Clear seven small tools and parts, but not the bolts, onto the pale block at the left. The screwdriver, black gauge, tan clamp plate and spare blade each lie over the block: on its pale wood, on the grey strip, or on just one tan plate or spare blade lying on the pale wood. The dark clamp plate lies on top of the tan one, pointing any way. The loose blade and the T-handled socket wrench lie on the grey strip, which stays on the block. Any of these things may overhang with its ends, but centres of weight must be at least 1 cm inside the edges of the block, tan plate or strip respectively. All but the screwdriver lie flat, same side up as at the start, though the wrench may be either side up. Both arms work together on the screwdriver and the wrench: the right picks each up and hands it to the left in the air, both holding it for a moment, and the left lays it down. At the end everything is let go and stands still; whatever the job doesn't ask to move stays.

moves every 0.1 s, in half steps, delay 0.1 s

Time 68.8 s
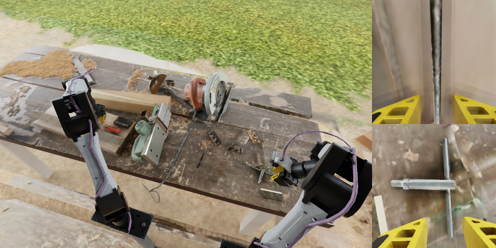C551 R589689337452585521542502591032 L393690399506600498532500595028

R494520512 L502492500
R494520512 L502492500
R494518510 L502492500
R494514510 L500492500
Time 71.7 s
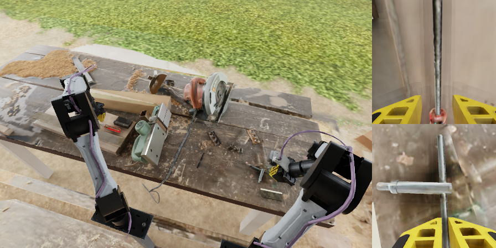C551 R588689339451584521543503590005 L393684399507600498531499595028

R422398499508520508496 L548398475498516502500
R405422499507522513496 L566414467498518500500
R403448499505522513496 L576428466498520502500
R433466503504520509496 L560454474498516500500
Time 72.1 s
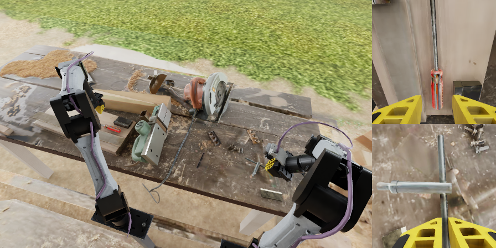C551 R575675337449582526550503587005 L401667396505600499537499593028

R439466512510522506496 L556468475498514500500
R438466518513524505496 L560476474498514502500
R422466516514524507496 L571474470500516502500
R441466520515520505496 L560472482505514503500
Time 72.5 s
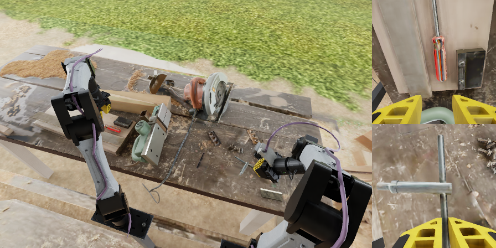C551 R565673336448580530556505583005 L409663391506600496543501590028

R444466523516522507496 L557470487507512505500
R440468524516524507496 L559474487507510505500
R422468520518526506496 L569478480505510503500
R439468522518522506496 L559482489505508503500
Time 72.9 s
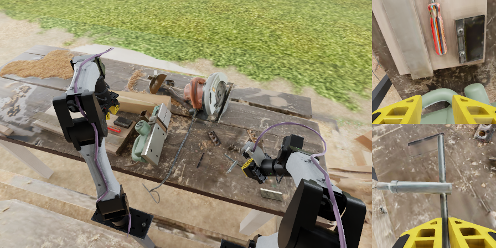C551 R550670335447577535562507578005 L421659386504600496551501586028

R447466528519526504496 L559480489507508503500
R446470533519528504496 L560482484507508503500
R432470528519528504496 L571484478505510503500
R449470530521526501496 L559484487507510503500
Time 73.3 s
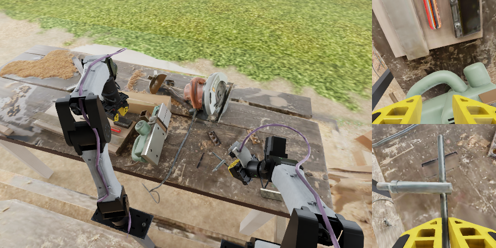C551 R540669334446575540566508575005 L430656382503600496555501584028

R455466537523530503496 L559486489507508503500
R452466540523532503496 L562490484505508503500
R434462535526534504496 L571490478505510503500
R451460538528530504496 L560490486504508501500
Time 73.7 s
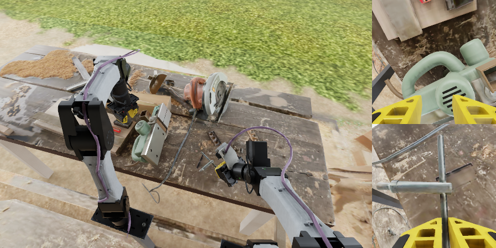C551 R526668333448574544571508570005 L443654378502600497561501579028

R460456542528534506496 L560492484506506501500
R461454546530534506496 L563496482504506501500
R448452543530534507496 L574498475505508503500
R460452540530528507496 L562496484504508501500
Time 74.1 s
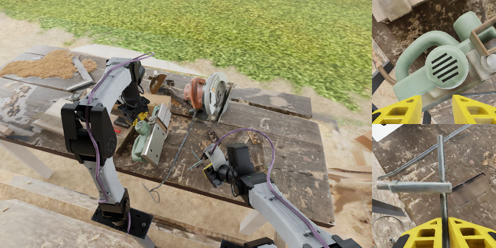C551 R516668332452573549576506565005 L454653373501600498566501575028

R487452544528528508496 L560496484506506501500
R506456544526524508496 L564498483504506501500
R509460539526518506496 L573498477505508503500
R508460535524514507496 L564496483504508501500
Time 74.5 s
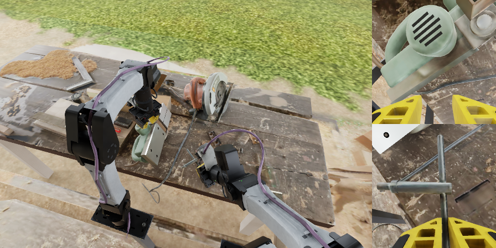C551 R514667333455571554580505560005 L463652370500600499570501572028

R505462532524512507496 L560496482504506501500
R503460532524510507496 L561494480504506501500
R500462529522508505496 L572492475504506501500
R499462525520504506496 L563492480504506501500
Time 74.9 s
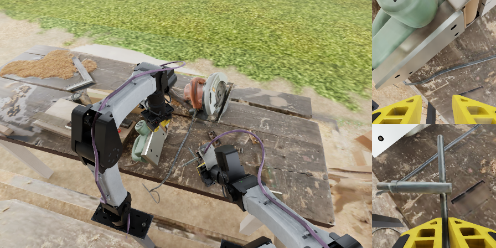C551 R514666335457569558582504557005 L476652365499600499575501566028

R496470519515502505496 L562490482504506501500
R497480513511500504496 L564488485504506501500
R495490507507500503496 L572488484504506501500
R498496502 L564494485502506502500
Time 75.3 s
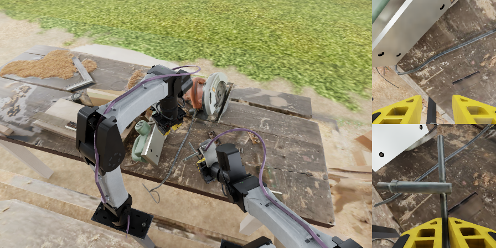C551 R514663337456564563582502557005 L484650361500600502578499563028

L553502488499504504500
L541502493499502504500
L539502493499502504500
L536502494501504504500
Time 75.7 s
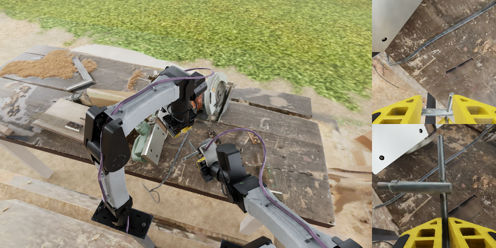C551 R514662338456563563583501556005 L493649358500600502580498560028

L528502498
L524504499
L523504501
L525504501499502504500
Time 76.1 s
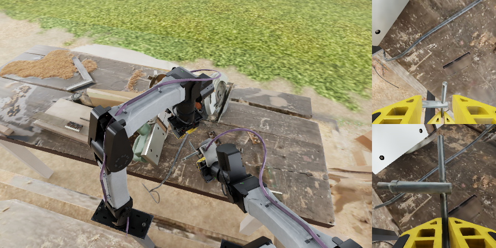C551 R514662338456563563583501556005 L497648356500600503581498558028

L525504501
L523506501499504504500
L515506501
L509506504
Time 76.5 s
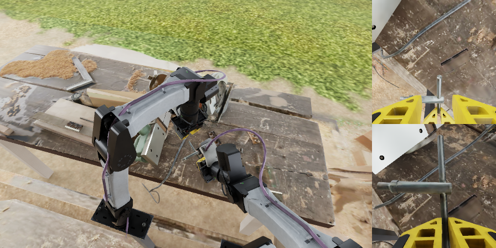C551 R514662338456563563583501556005 L499648355500600503582499557028

L508506506
L508506506
L508506506
L507506505
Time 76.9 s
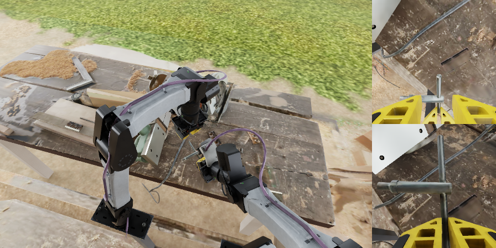C551 R514662338456563563583501556005 L500648355499600503582499557028

L505504503
hold
hold
hold
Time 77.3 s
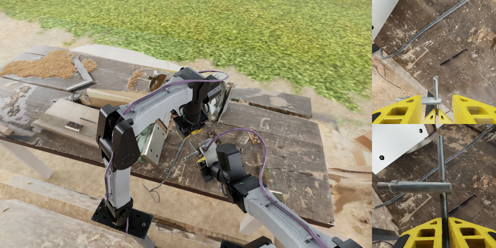C551 R514662338456563563583501556005 L500649356498600503582500557028

hold
L505518495
L506530490
L509540488
L508538490
L509524496505500495500
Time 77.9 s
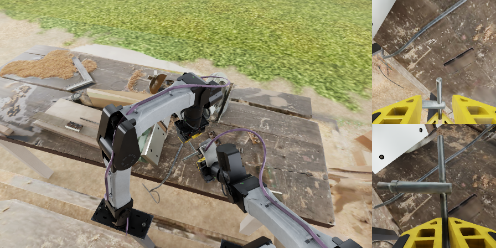C551 R514662337456564563583501556005 L501654353495600500583504556028

L508518500505498495500
L506512501507498494500
L502512502507498494500
L500514500505500495500
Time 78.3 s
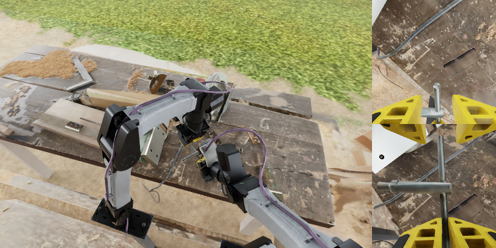C551 R514663337456564563583501556005 L502658353495600501582504557028

L500510502505500495500
L502504502505500493500
L502498502505500493500
L500496500505500495500
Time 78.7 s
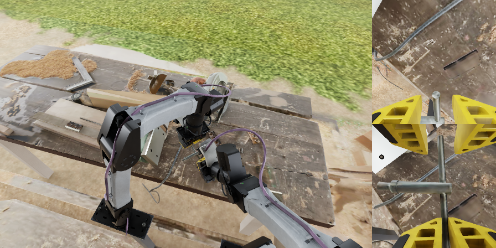C551 R514663337456564563583501556005 L502660353495600501582504557028

L500494500505500495500
L498494498505500495500
L498494498503500495500
L498492498
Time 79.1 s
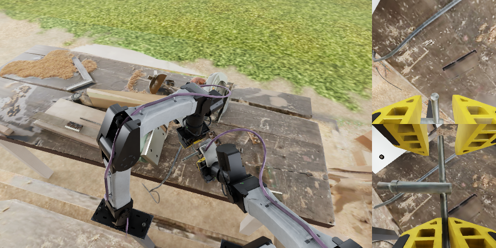C551 R514663337456564563583501556005 L502661353496600502582502557028

L500494502
hold
hold
hold
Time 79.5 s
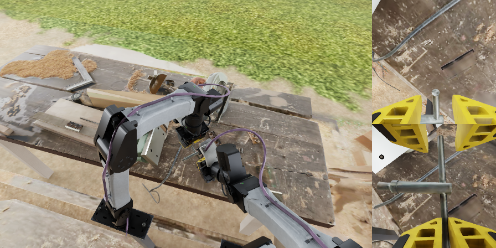C551 R514663337456564563583501556005 L502660353497600503582500557028

hold
L500500498500500500472
L500500498500500500472
L500500498500500500489
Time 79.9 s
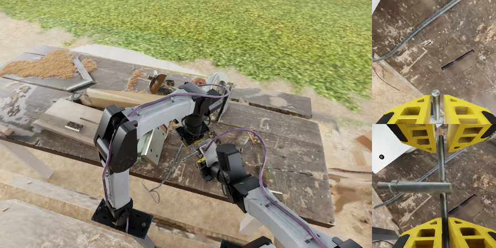C551 R514663337456564563583501556005 L502660353497600503582501557006

hold
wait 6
R500500500500500500525
R500500500500500500525
R500502500500500500518
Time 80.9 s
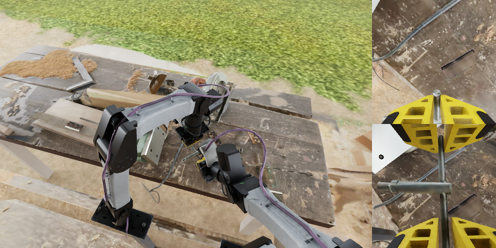C551 R514662337456564563583501556029 L502660353497600503582500557006

hold
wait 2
R511488485 L488494519
R520474471 L475486536
R542464458495508497500 L472462541502498498496
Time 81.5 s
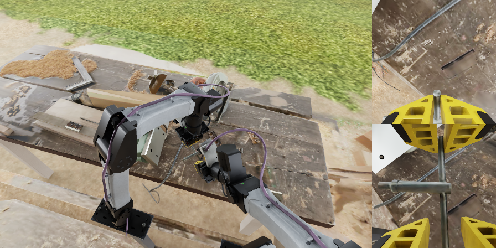C551 R515660336456562565583501556029 L501660354497600503582501557006

R563470451490516494500 L473438543503496493496
R566486454484518493500 L481434533505498493496
R573490459482522492500 L479432509504496491496
R578488462480526492500 L477430487502494489496
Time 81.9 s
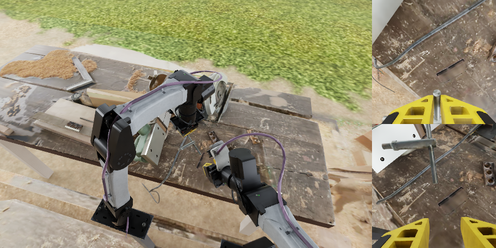C551 R523655330460562567587501550029 L498652360501600506581496559006

R583480461482528494500 L474420477503490485496
R559484470487520495500 L484436483503492485496
R556488469485518495500 L463454498503490487496
R560488466485518495500 L441474509502488489496
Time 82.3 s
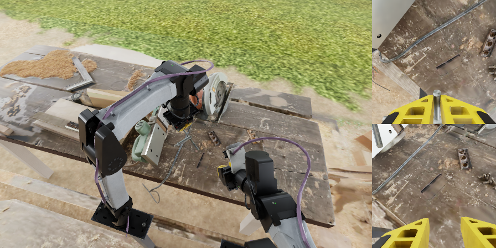C551 R534651326471566569593501537029 L494641358507599510579489561006

R576480464485524495500 L422482520504486489496
R555484469487516497500 L440488514502492491496
R550480466487514499500 L447490518501496494496
R552480466485514499500 L444494523499498494496
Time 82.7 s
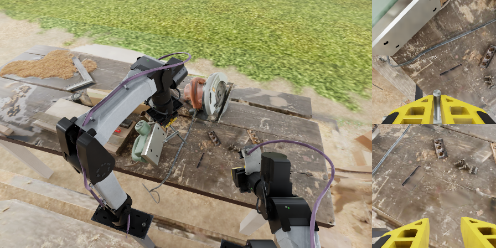C551 R545649322483570570597501523029 L482637360509599513572484567006

R565476463485518499500 L430500528495494497496
R546480469487510499500 L441500520
R544484468488508501500 L444498517497498497496
R545484465486510503500 L439498520497498497496
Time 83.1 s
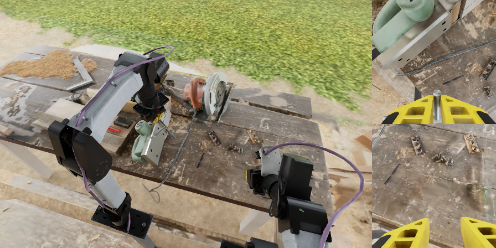C551 R556645318494573568600500509029 L471637364509599513568485572006

R560478464486514503500 L424498525497496495496
R541482472488508503500 L441500520
R537484473489506505500 L445500521497500497496
R540484470489508505500 L442500525497500497496
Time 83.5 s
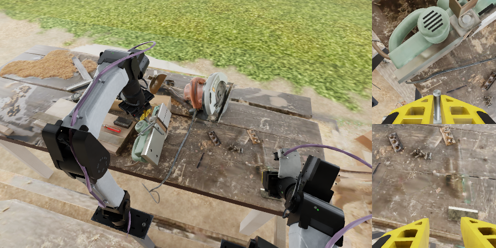C551 R567642314503576565600499497029 L459636366508599512564486575006

R556478469489514505500 L429500532497496497496
R542480476491508504500 L442500532
R538480477491506506500 L444506533497498497496
R542480476491508506500 L440510534495498495496
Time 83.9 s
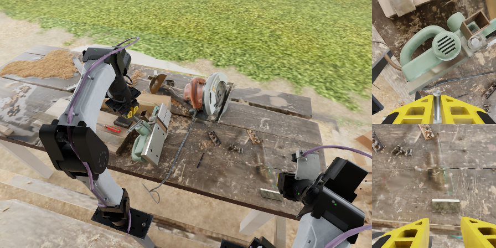C551 R577640310510579560599499485029 L448636369508599511560486579006

R557476473491514506500 L425510540497496495496
R540480479493510506500 L439510536
R540480479494510508500 L442516534497498495496
R544480478494512508500 L440518536497498495496
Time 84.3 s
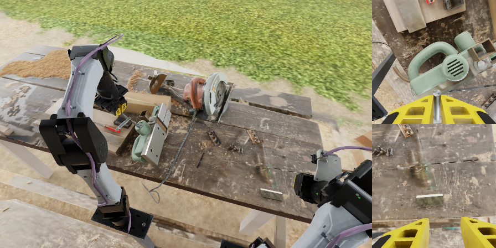C551 R587638306515582555597499474029 L436637372508599510556487582006

R559474472494518508500 L425522542497494495496
R543478480495512507500 L438520535497496497496
R543482480494512508500 L442528534499498494496
R546482477492514510500 L440534534499496494496
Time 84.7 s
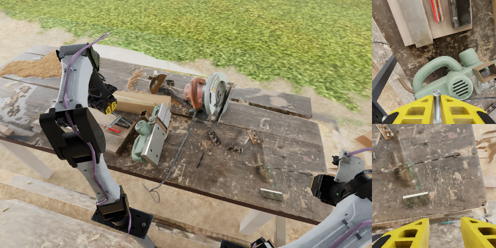C551 R597635303519584550593500464029 L426640376509599508552489584006

R562478474492520510500 L427542539499494494496
R548484477492516508500 L439536538501494496496
R544486476492516508500 L453552537503496493496
R545486473492518508500 L463564535503496493496
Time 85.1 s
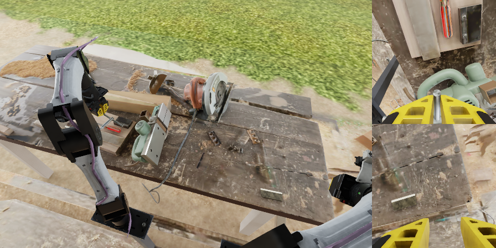C551 R607632300523586546589501455029 L416645378510599505548491587006

R559482470490522510500 L460582534500492492496
R544488478492516510500 L466576530498492492496
R517496486494510510500 L476582528496492491496
R496502491496504509500 L485586526493492487496
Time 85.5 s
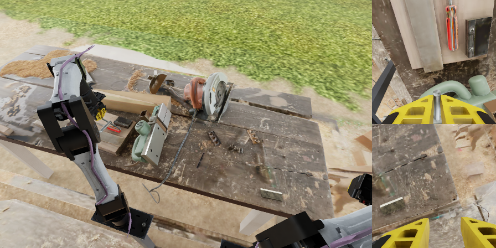C551 R617629297526588541585500447029 L411654379512599503545491589006

R490500492498504509500 L490600521488490484496
R490498494499502506500 L490588519491490486495
R493498495499502506500 L493590516489488486496
R493498495499502506500 L495584515491486488495
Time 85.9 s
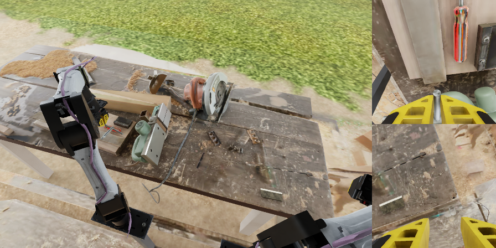C551 R616630296525588540585500447029 L411666380517599498542495591006

R495498497 L495586513489486486496
L496580511489486486496
L496570509491488490496
L499560506494490491496
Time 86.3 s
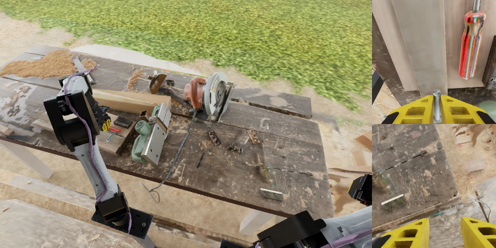C551 R616629296524589539584501446029 L410676381521598493538498592006

L499552506494490491496
L499550506494492491496
L499546504496492493496
L500544502496494493496
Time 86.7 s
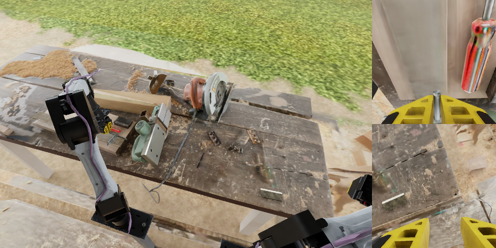C551 R616629296523589539584502446029 L411680381522597492536500593006

L500542502496494493496
L501540504497494495496
L500542502497494495496
L502538500496494493496
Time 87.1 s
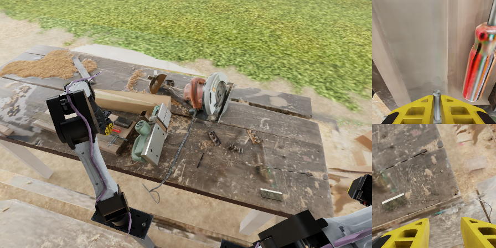C551 R616629296523589539584502446029 L411683381522597492536499593006

L500532502496494493496
L500528502496496493496
L500526502496496493496
L500524500496496493496
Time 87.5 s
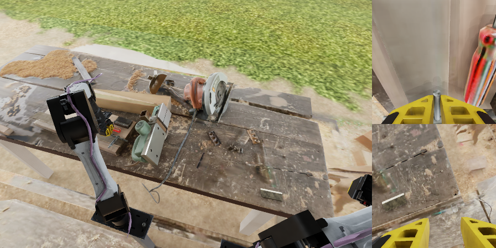C551 R616629296523589539584502446029 L411684381523597492536499593006

L500524500496496493496
L500520500497496495495
L500510502
L501506504
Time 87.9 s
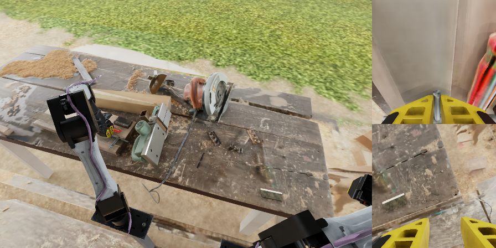C551 R616629296523589539584502446029 L411687381526596491534500594006

L500506502
L498506502
L498506502
L498506502
L500506502
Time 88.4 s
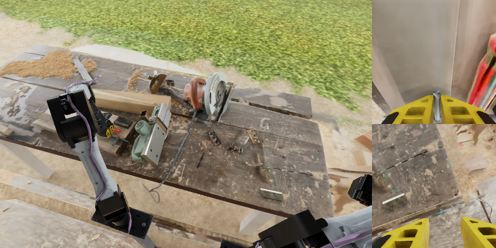C551 R616629296523589539584502446029 L411687381526596491533500594006

L498506502
L498506502
L500506502
L500504502
L498504502500500502519
L498502502500500502519
L498500500500500502515
L499500504
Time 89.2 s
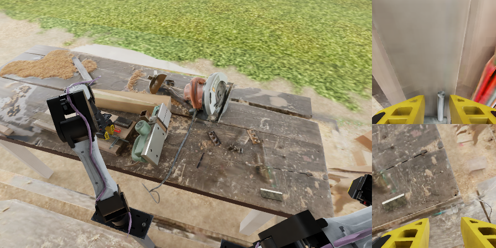C551 R616629296523589539584502446029 L411687380526596489533502594023

L499500504
L499500504
L499500504
L499500504
L499500504
L499500504
L499500504
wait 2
L501500504
hold
L497466505
L495434505
L498402500503516503500
L509376486501532504500
L536374451495544503506
